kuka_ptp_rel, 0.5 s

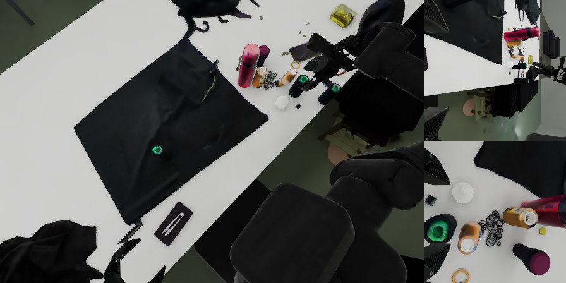R joints 71 -62 -64 -113 -40 51 43, 284 -571 159, 32 14 -94, 40 -92 0, 82. L joints 2 109 -52 -114 50 -47 -42, 221 240 253, 3 -91 -41, -100 -3 0, 100. Camera 195 31 994, 18 -18 -97, -71 -71 0

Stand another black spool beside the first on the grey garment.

R: PTP_REL {A1 0.94, A2 -0.12, A3 0.72, A4 4.21, A5 1.78, A6 -4.39, A7 2.21}
R: GRIP(83.8)
L: GRIP(100.1)
